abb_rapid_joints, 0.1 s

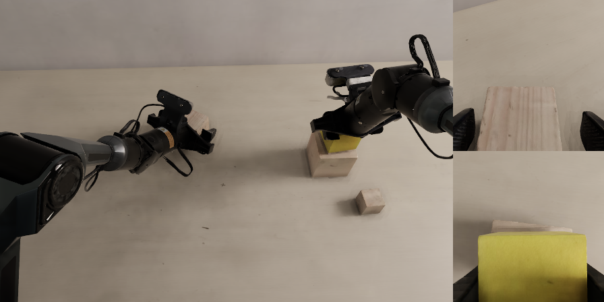R joints 11 105 -74 0 42 0, 420 -238 120, 35 5 -93, 14 -99 0, 60. L joints -25 131 -70 26 -25 -18, 504 66 34, 71 -44 -54, -53 -85 0, 85. Camera -8 0 684, 56 -1 -83, -1 -100 0
T_ROB_R: MoveAbsJ [10.8,104.7,-73.7,0.0,42.3,-0.2], vmax, fine, tool0;
T_ROB_R: g_MoveTo 59.7;
T_ROB_L: MoveAbsJ [-24.8,131.4,-70.0,25.6,-24.8,-18.3], vmax, fine, tool0;
T_ROB_L: g_MoveTo 85.0;

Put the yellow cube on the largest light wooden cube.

T_ROB_R: MoveAbsJ [11.2,105.3,-73.8,-0.4,42.4,0.5], vmax, fine, tool0;
T_ROB_R: g_MoveTo 19.3;
T_ROB_L: MoveAbsJ [-24.9,132.2,-70.9,23.9,-24.0,-17.1], vmax, fine, tool0;
T_ROB_L: g_MoveTo 85.4;
